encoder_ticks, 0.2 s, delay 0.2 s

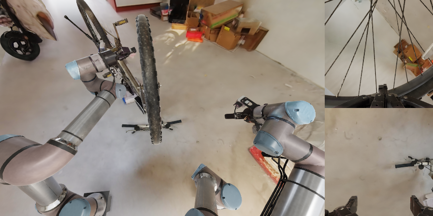R joints 45 -126 109 -93 -69 -42, 378 -458 617, 48 2 -88, -2 100 1, 87. L joints 68 -68 72 -186 -125 -48, 699 89 831, 54 -84 3, 58 35 -74, 0. Camera 74 -3 1175, 56 -8 -82, -8 -100 4
2561,617,3292,985,1258,1572,87,2816,1274,2873,-67,622,1507,0

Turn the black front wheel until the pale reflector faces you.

2561,617,3292,985,1258,1572,87,2768,1375,2731,-25,676,1477,0
